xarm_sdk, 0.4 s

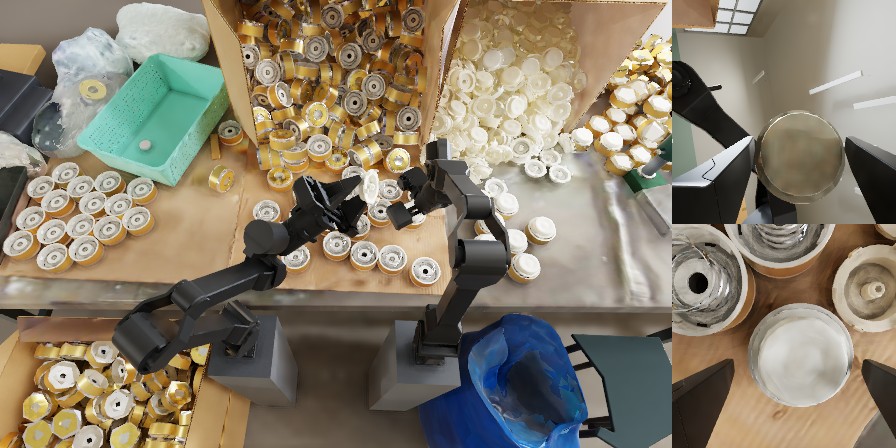R 338 -193 47, 19 12 -97, 52 -86 0, 82. L 204 -35 350, 38 -79 48, -18 44 88, 56. Camera -196 4 940, 48 1 -88, 4 -100 1
right.set_servo_cartesian([337.8, -192.9, 46.6, -179.8, -12.9, 31.1])
right.set_gripper_position(815)
left.set_servo_cartesian([204.4, -35.3, 349.6, 61.6, 1.7, 24.8])
left.set_gripper_position(558)

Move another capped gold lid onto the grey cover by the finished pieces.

right.set_servo_cartesian([342.7, -190.3, 21.3, -179.8, -12.9, 31.1])
right.set_gripper_position(627)
left.set_servo_cartesian([204.5, -35.4, 349.5, 61.6, 1.7, 24.8])
left.set_gripper_position(532)
